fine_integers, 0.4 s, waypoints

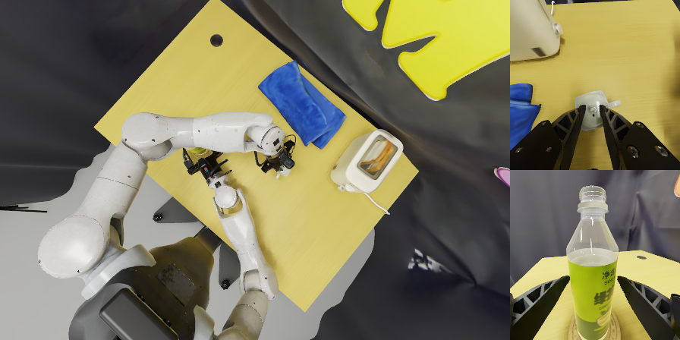R 305 284 107, 24 96 -15, 97 -24 0, 82. L 471 -29 88, -4 -47 -88, -100 8 0, 23. Camera 351 11 905, 4 4 -100, 66 -75 0
30531,28397,10686,-15114,-11864,-12968,8192,47055,-2920,8818,18638,-20184,4659,2345

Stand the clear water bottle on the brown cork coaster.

30237,27006,12215,-15084,-11851,-13003,8240,47127,-1917,9861,18630,-20188,4648,2400
